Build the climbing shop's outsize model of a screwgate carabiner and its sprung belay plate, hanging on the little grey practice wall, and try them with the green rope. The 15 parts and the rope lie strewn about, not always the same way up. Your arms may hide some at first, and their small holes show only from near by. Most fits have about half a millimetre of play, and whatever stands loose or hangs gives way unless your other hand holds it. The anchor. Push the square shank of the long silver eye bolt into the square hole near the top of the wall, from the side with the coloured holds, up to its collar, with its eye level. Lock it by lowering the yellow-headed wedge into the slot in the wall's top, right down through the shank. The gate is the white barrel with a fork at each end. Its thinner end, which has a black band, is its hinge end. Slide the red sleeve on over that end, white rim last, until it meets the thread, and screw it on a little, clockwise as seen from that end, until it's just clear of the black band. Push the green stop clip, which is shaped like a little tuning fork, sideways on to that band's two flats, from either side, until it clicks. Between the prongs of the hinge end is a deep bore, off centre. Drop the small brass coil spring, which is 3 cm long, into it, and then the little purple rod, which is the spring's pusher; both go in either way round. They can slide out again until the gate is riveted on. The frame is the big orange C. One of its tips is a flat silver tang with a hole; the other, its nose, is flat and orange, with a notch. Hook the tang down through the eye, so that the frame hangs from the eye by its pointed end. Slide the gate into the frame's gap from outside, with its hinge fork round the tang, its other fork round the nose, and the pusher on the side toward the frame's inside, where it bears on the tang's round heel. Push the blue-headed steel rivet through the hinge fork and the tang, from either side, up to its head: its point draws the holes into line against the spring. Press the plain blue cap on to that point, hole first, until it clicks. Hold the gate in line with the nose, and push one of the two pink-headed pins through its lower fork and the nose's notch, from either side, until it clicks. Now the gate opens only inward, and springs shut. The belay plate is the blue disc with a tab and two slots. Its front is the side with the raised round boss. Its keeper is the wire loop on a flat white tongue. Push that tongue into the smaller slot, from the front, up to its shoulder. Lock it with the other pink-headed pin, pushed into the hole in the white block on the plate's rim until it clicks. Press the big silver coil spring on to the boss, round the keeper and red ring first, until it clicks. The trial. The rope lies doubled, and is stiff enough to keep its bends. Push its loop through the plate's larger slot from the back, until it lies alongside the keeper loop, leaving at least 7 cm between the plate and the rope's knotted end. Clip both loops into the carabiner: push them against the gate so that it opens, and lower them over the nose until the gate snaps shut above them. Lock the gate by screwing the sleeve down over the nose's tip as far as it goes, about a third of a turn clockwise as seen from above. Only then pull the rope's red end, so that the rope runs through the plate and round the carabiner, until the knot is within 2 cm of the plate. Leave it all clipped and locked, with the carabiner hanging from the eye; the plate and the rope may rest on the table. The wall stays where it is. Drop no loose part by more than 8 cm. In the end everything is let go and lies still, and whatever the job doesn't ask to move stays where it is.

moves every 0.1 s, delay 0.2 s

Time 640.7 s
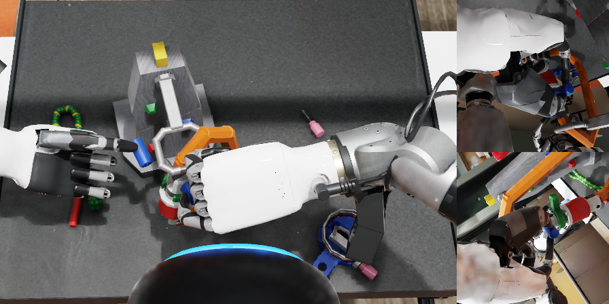C565 R499662313437571533430467436014e575624284 L482664327597477502479407469014e444638282

L501496501
L501497502
L501497502
L501497502
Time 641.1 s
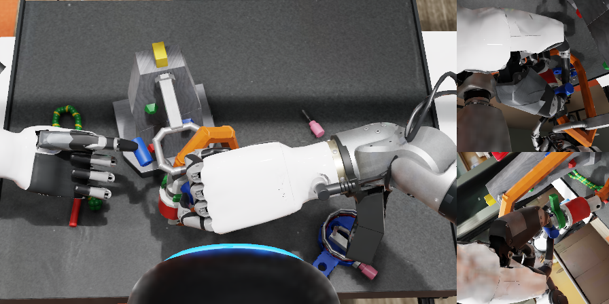C565 R499662313437571533430467436014e575624284 L482664327597477502479407469014e443638282

L501497502
L501497502
L501497502
L501497502
L501497501
L501498500
L502497500
L502497501
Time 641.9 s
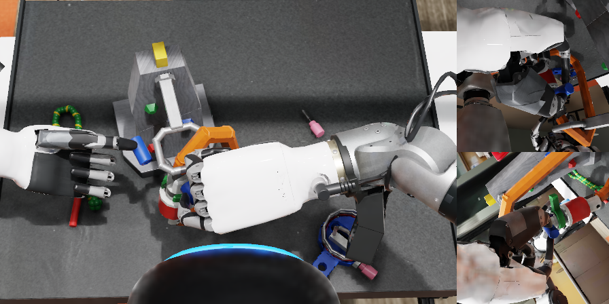C565 R499662313437571533430467436014e575624284 L482663327597477503479408469014e443638282

L501498501
hold
hold
hold
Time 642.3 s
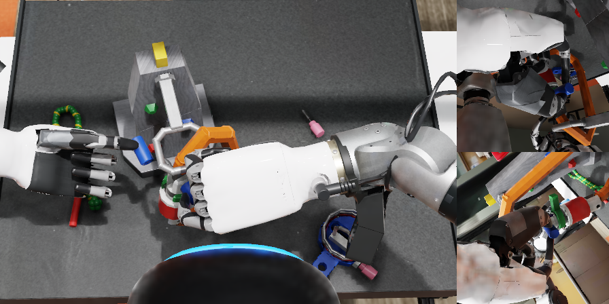C565 R499662313437571533430467436014e575624284 L482663327597476502478408468014e443638282

hold
L500498501
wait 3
L505496504495496495491
L509492507490492491491
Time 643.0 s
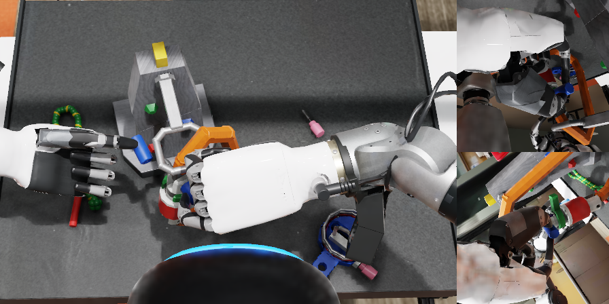C565 R499662312437571533430467436014e575624284 L482663327597476502478408468014e444638282

L507493507491493493491
L503496503495496497491
hold
hold
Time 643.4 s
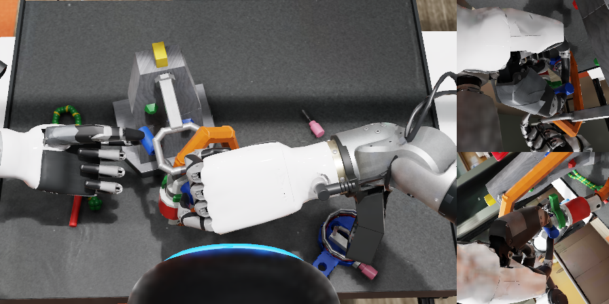C565 R499662312437571533430467436014e575624284 L484661329595470511474407474014e444638283

hold
hold
hold
hold
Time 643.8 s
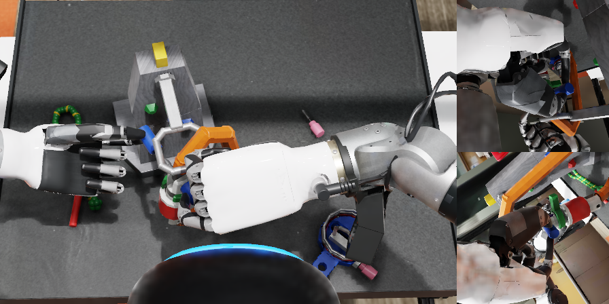C565 R499662312437571533430467436014e575624284 L485661329595470512473407475014e444638283

hold
L500501499499501499491
L501503498
L502505497498502499491
L502504497498503499491
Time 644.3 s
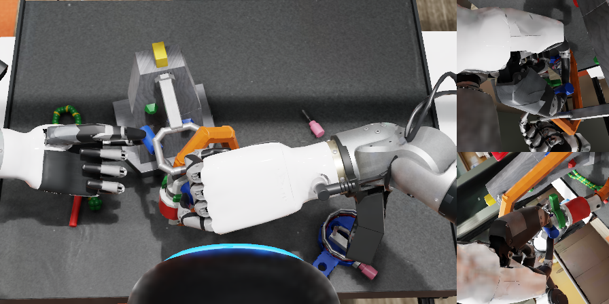C565 R499662312437571533430467436014e575624284 L485661329594469511472407475014e445639283

L503505497497503499491
L502506497498503499491
L501505498
L500503499
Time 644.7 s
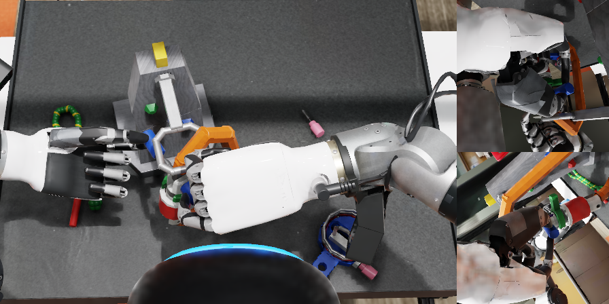C565 R499662312437571533430467436014e575624284 L486662328594466509469407479014e446639284

hold
hold
hold
hold
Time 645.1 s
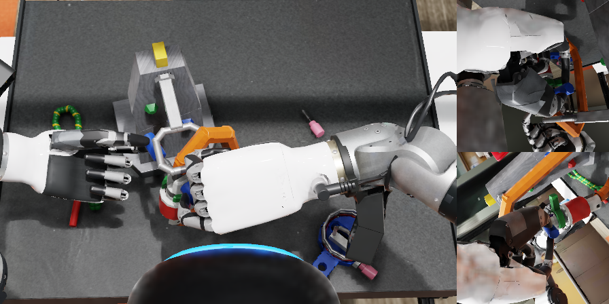C565 R499662312437571533430467436014e575624284 L486662327594466509468407479014e446639284

L501501499
hold
L502500499
L501499499
hold
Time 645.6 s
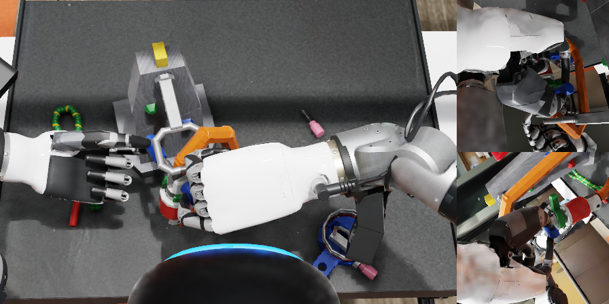C565 R499662312437571533430467436014e575624284 L486663327594467508469407479014e446639284

L501499499
L501499499
hold
L500498499
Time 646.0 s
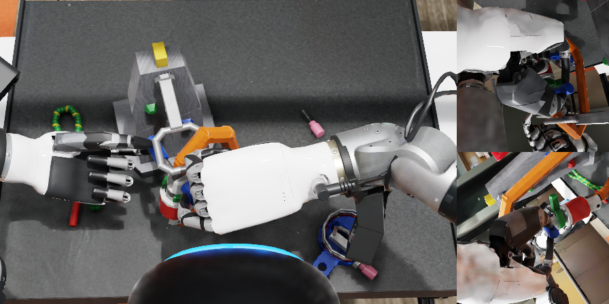C565 R499662312437571533430467436014e575624284 L487663327594467508469407479014e446639284

L500499499
L500499498
L501499498
L501499498e495497497
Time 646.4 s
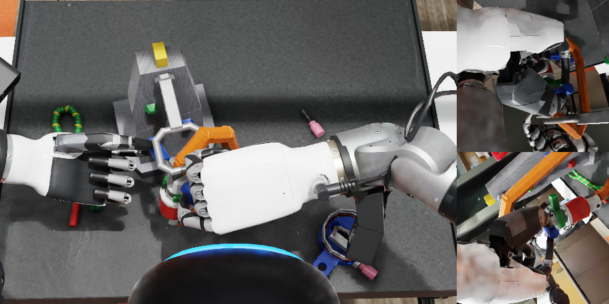C565 R499662312437571532430467436014e575624284 L487663326594467508469407479014e445639283

L501499499e495496498
L500499498
L501499498
L500499499
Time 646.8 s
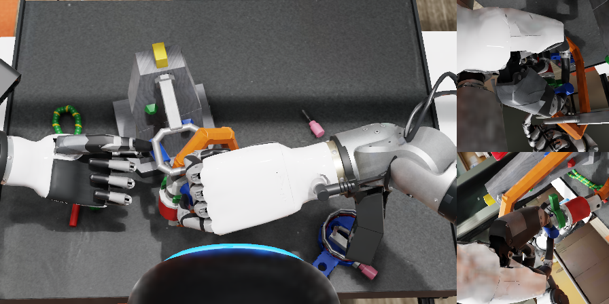C565 R499662312437571532430467436014e575624284 L488663326594467508469407479014e444639282

L501499498
L501499498
L501498498
L501498497
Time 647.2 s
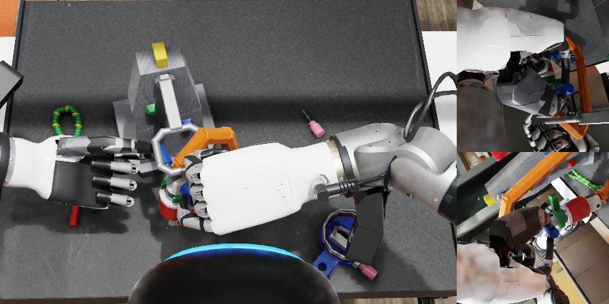C565 R499662312437571532430467436014e575624284 L488663325594467508470407479014e444639282

L501499498
hold
hold
hold
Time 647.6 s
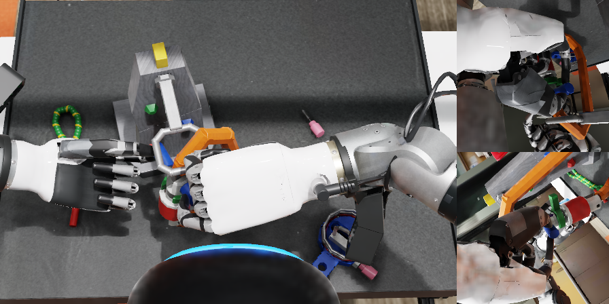C565 R499662312437571532430467436014e575624284 L488663325594467508470407479014e443640281

hold
L500499499
L501499499
L501499498
L501499499
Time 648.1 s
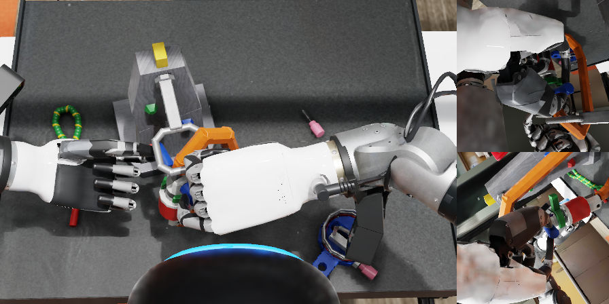C565 R498662312437571532430467436014e575624284 L489663324594467508469407479014e443640281

L501498498
L501499498
L502498498
L502498498
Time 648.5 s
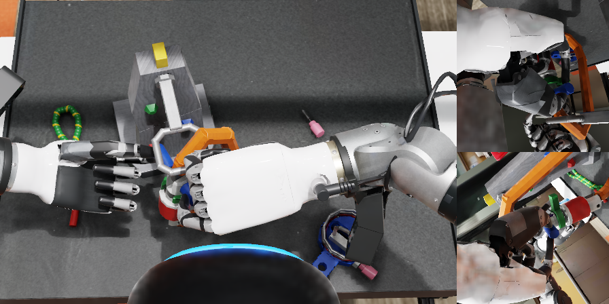C565 R499662312437571532430467436014e575624284 L489663324594467509470407479014e443640280

L502498497
L503498497
L503498497
L503498497
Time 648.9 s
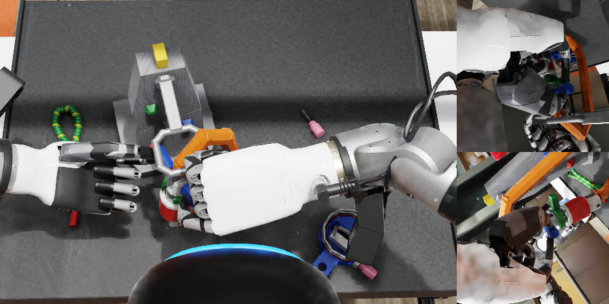C565 R499662312437571532431467436014e575624284 L489663324594468509470407478014e442641279

L504498497
L504498497
L500500500500500500491
hold
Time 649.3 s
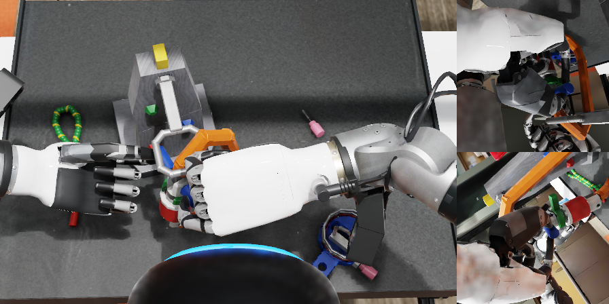C565 R499662312437571532431467436014e575624284 L489663324594468509471407478014e442641279

hold
hold
hold
R499500501
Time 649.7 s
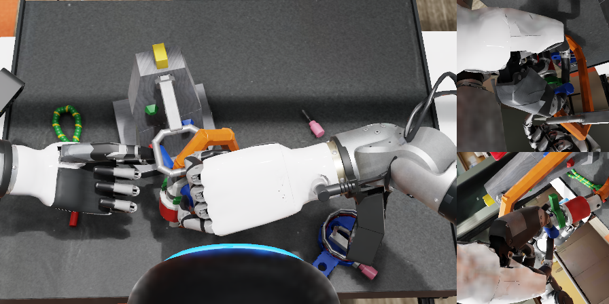C565 R499662312437571532431467436014e575624284 L489663324594468509471407478014e442641279

R499500501
R499500502
R499499502
R498499503
R498499503
R498499504
R500500500
hold
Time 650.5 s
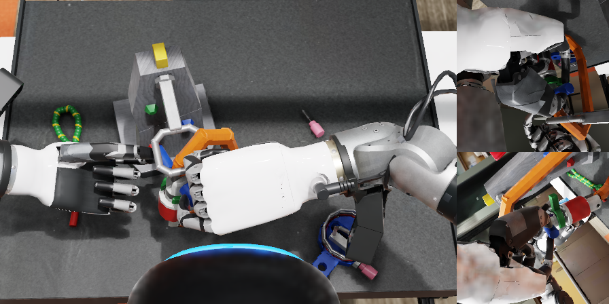C565 R498662312437571531431466436014e575624284 L489663324594468510471407478014e442641279

hold
hold
hold
hold
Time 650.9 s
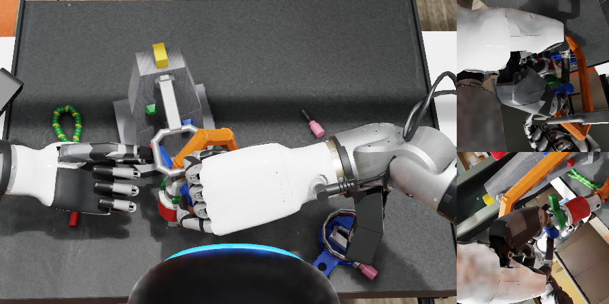C565 R498662312437571532431467436014e575624284 L489663324594468510471407478014e442641279

R499499501 L502500499
L502500499
R499499501 L502499498
R499498502 L502499498
R498498502 L502498498
R498498502 L502498498
R498498503 L503498498
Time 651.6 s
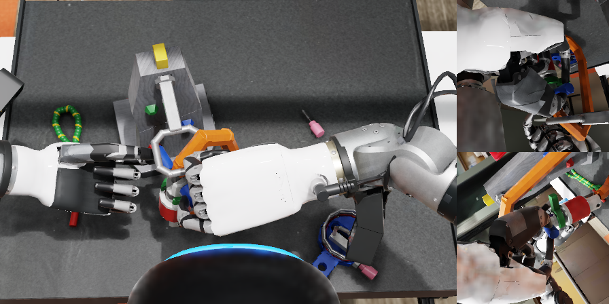C565 R499662312437571531430467436014e575624284 L489663324595469510472407478014e442641279

R498498503 L503498498
R498498503 L502498498
R497498503 L503498498
R497498504 L503498497
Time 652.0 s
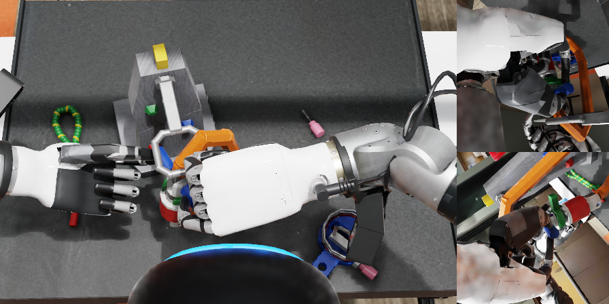C565 R499662312437571531431467436014e575624284 L489663324595470510472407477014e441641278

R497498504 L503497497
R497497504 L504497497
R497497504 L504497497
R497498504 L504497497e497496499
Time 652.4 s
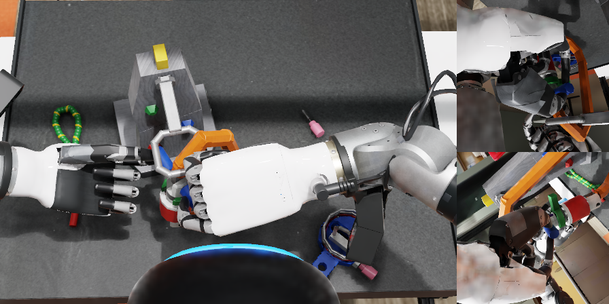C565 R499662312437572531431467436014e575624284 L489663324595470510473407477014e441641278

R497497504 L504497497e497496499
R497497505 L504498497499501497491
R497497505 L504497497499501497491
R497497505 L504497497499501497491
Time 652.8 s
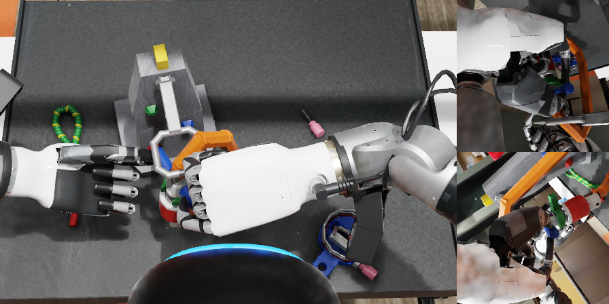C565 R498662312437572530431467436014e575624284 L489663324595471510474406476014e440640278

R497497505 L504497497499501497491
R497497504 L504497497499502497491
R497497505 L504497497499502497491
R497497505 L504497497499502498491
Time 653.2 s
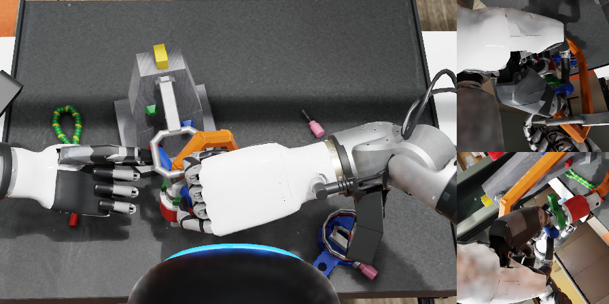C565 R498662312437572530431467436014e575624284 L489663324595470511473407476014e440640278

R497497505 L504497497
R497497505 L504497497
R498497504501500501492 L504497498
R499497504 L503497499
R499497504 L503497499499501499491
R499496504501500500492 L502497500
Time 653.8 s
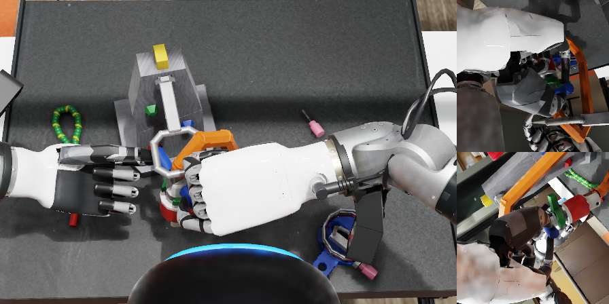C565 R498662312437572530431466436014e574624284 L489663324595471510474406477014e440640278

R500496503 L502497500500500499491
R500496503 L501497501
R500497503 L501497501
R500497503 L501498500
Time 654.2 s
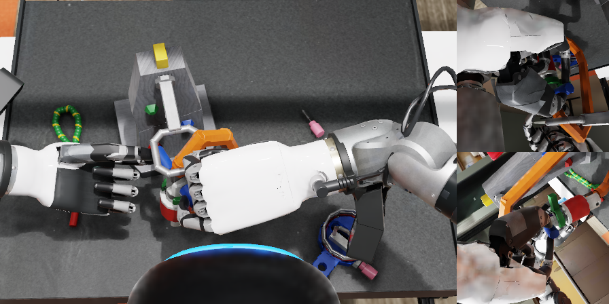C565 R498662312437572530431466436014e574624285 L489663324595471510474406477014e441639278

R500497503 L501498500
R500497503 L502498500
R500497502 L501498500
R500497503 L501498500
R500497503 L501498500
R500497503 L501498500
R500497503 L501498500
R500497503 L501498500
R500497502 L501498500
R499497502 L501498500
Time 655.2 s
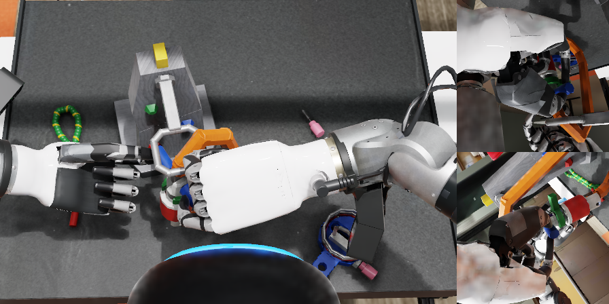C565 R499662312437572530431466436014e574624285 L489663324595471510474406477014e441639278

R499498502 L501498500
R499498502 L501498500500498499491
R499498502 L501498500500497499491
R499498502 L501498500500496499491
R499497502 L501497500500496499491
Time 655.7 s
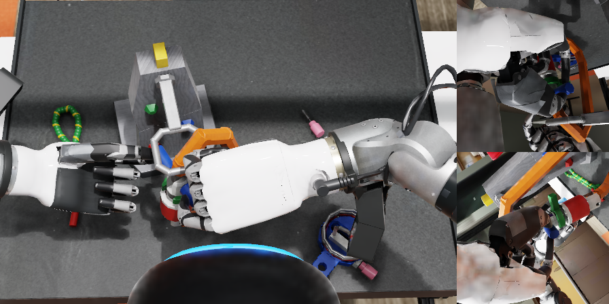C565 R499662312438572530431467436014e574623285 L489663324595471512474406476014e440640278

R499497502 L501497500500496499491
R499497502 L501497501501496499491
R499497502 L501497501
R499497502 L501496501
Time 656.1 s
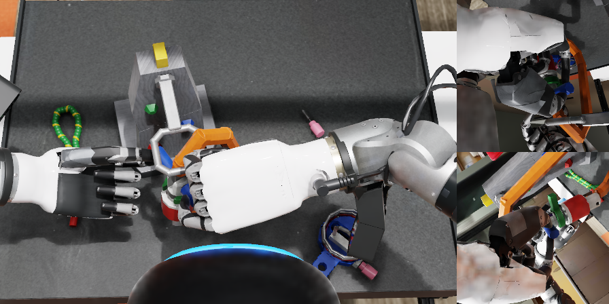C565 R499662312438572530431467436014e574623285 L489663324594471516475406476014e440642276

R499497501 L501497501
R499497501 L501497501
R499497501 L501497501
R499497501 L501497501
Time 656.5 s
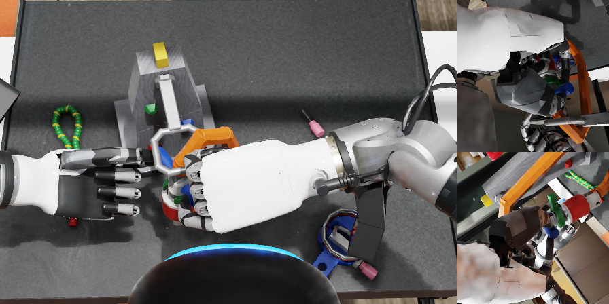C565 R499662312438572530431467436014e574623285 L489663324594471517475406475014e439642275

R499497501 L500497501
R499498501 L500497501
R499498501 L500497500
R499498501 L500497501
R499498501 L500497501
R499498501 L500498500
R499498501 L500497501
R499498501 L500497501
R499498500 L500497501
R499498500 L500497501
L500497501
L500498501
L500498501
L500497501
L500498501
L500498501
L500498501
L500498501
L500498501
R499499501 L500498500
L501498499
L501498499
L501499499
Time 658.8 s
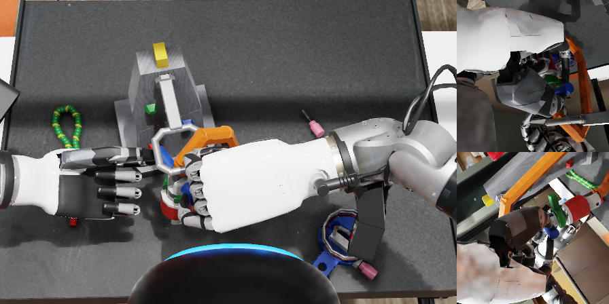C565 R499662312438572530431467436014e574623285 L489663324594470517475406475014e439643275

L502499498
R499500501 L502499498
L502499498e497496499
L502499498e497495500
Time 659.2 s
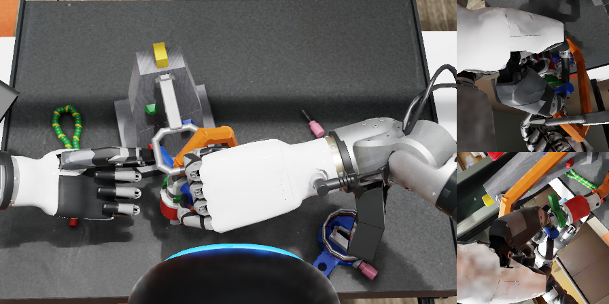C565 R499662312438572530431467436014e574623285 L489663324594470518475406475014e439642274

L502499498
L503500498
L503500499
L503499499
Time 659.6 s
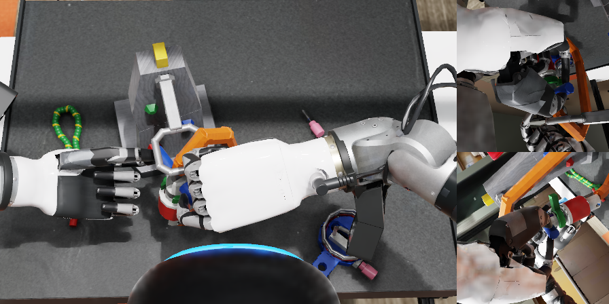C565 R498662312437572530431467436014e574623285 L489662324594470518475407474014e438641274

L502500498
L502499498
L502499498
R500500501 L502500499
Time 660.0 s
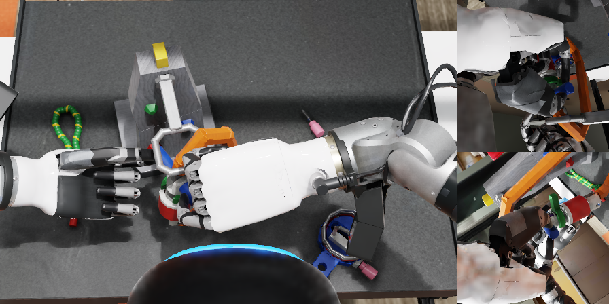C565 R498662312437572530431467436014e574623285 L489663324594471518476407474014e438641274

R501500500 L501500500
L500500501
R501500499 L499500502
R502501499 L499501502
R502501499 L499502502
R502502499 L498502503
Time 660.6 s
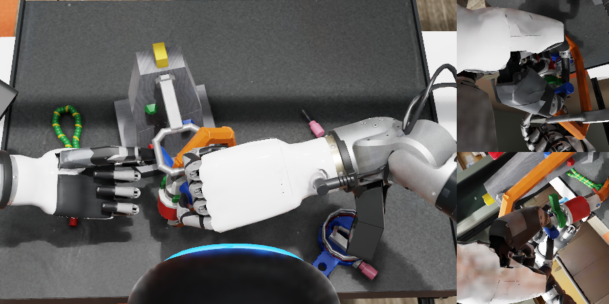C565 R498661312437571530431467436014e574623285 L489662324594469517474407476014e438641275

R502502499 L498502503
R502502499 L498502503
R502502498 L498503503
R502503498 L498503502
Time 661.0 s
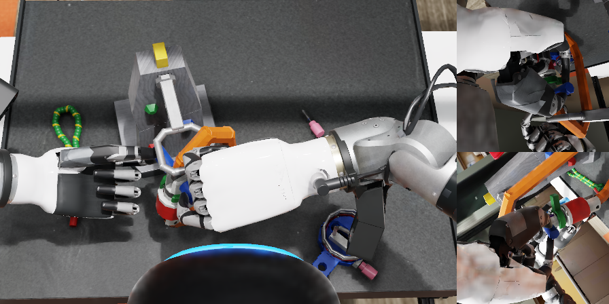C565 R498661312437571531431467436014e574623284 L489662324593468516473407476014e439641275

R502503499 L498503503
R501502499 L498502503
R501503499 L497503503
R501503499 L498503503
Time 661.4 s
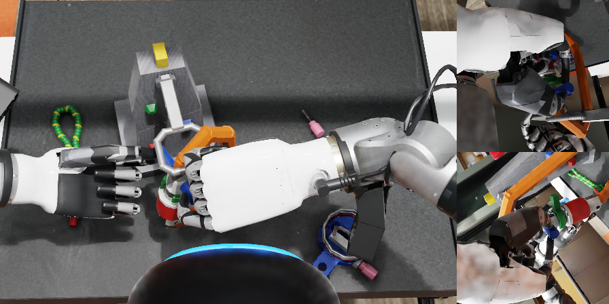C565 R499661312437571531431467436014e575623284 L489662324593468516472407476014e439641275

R501502499 L498503502
R501502499 L497503503
R502503499 L498502503
R501502499 L497503502
R501502499 L498502502
R501502499 L498502502
R501502499 L498502503
R501502498 L498502502
R501502498 L497503502
R501502499 L498502502
R501502499 L498502502
R501502499 L497502502
R501502499 L497502502
R501502499 L497502502
R501502499 L498502502
R501502499 L498502502
R501502499 L498502502
R501502499 L498502502
R501502499 L498502502
L498502502
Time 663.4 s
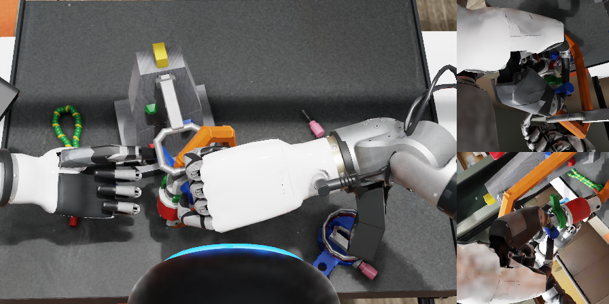C565 R499661312437571531431467436014e575623284 L489662324594469516473407476014e439641275

L498502502
L498502502500499502516
L498502502500499502516
L498502502500499501511
L498499501
L498499501
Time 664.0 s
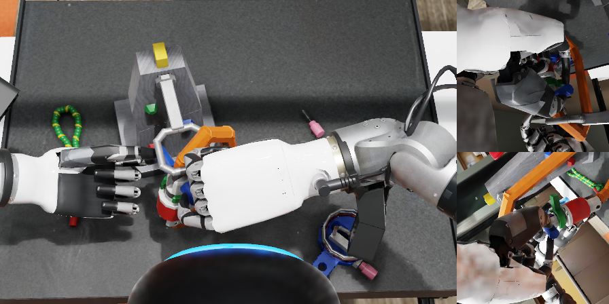C565 R499661312437571530431466436014e575623284 L489663324594470517474406476017e439641275

L498500502
L498500502
L498501501
L498500501
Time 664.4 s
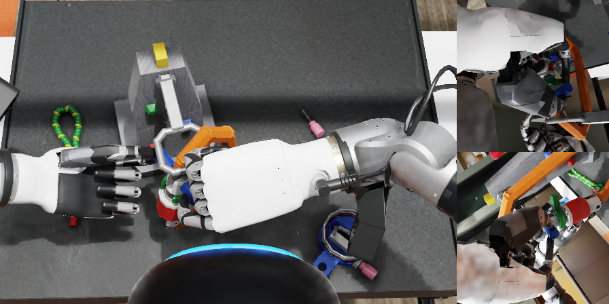C565 R499661312437571530431466436014e575623284 L489663324594469517474407476017e439641275

L498500501
L499499501
L499499502
L499499502
L498499501
hold
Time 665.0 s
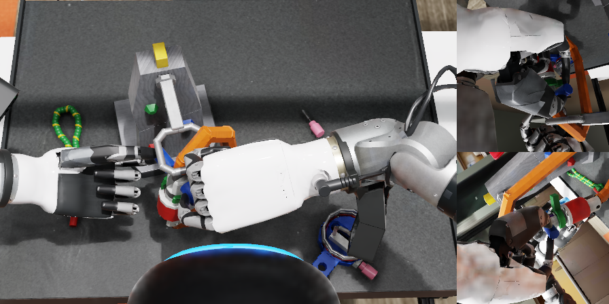C565 R499661312437571531431466436014e575623284 L489663324594470517474406476017e439641275

L498499501
hold
L498500501
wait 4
L489504499
L479507498
L477510496503499503505
L481511495506499504505
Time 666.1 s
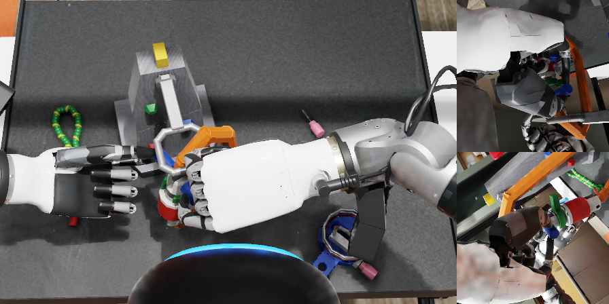C565 R499661312437571531431467436014e575623284 L485663324593469517473407475018e438640274

L491508494513498507510
L499505494518497509509
L504499495522496509511
L506495498524496508509
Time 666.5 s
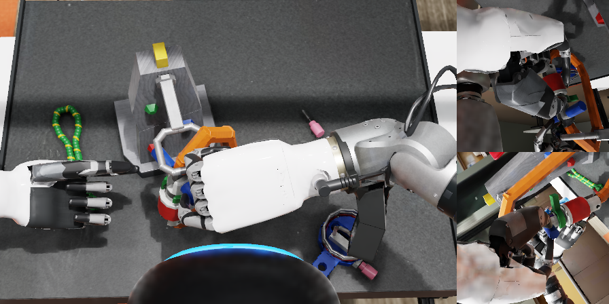C565 R499661312437571531431467436014e575623284 L480669321596476517483407466024e435641269

L505494499524496509512
L505495498524496509509
L504496498524496510511
L504496498524496510509
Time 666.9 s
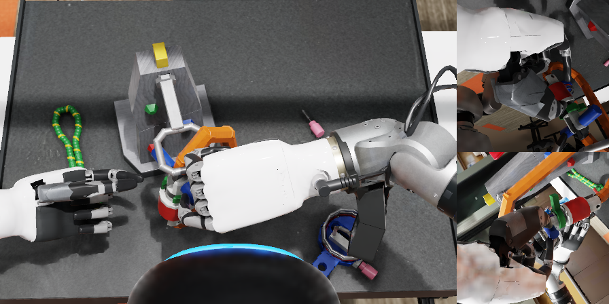C565 R499661312437571531431467436014e575623284 L481671319597483517495417444034e433643259

L504498498524495511511
L504499497524495510509
L504499497524496510510
L503499497524496511508
